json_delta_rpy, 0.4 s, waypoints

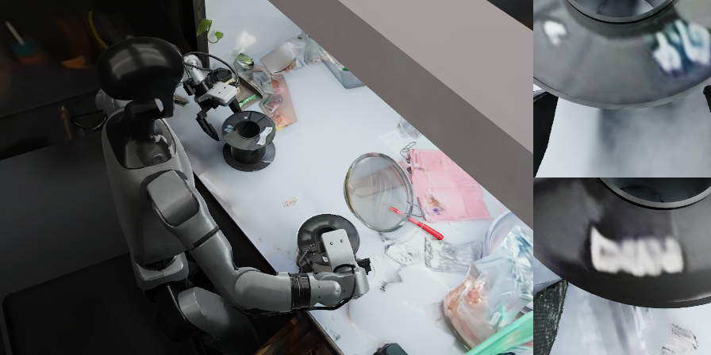R 280 -236 46, 18 62 -76, 98 -16 10, 82. L 234 227 54, 32 -52 -80, -89 -46 -5, 82. Camera -149 -836 1199, 27 59 -76, 91 -42 0

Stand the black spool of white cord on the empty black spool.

{"right": {"position": {"x": -15.6, "y": 63.7, "z": 1.7}, "rotation": {"roll": 7.8, "pitch": 3.5, "yaw": 3.2}}, "left": {"position": {"x": 0.7, "y": -31.0, "z": 66.4}, "rotation": {"roll": -3.4, "pitch": -0.3, "yaw": -9.4}}}
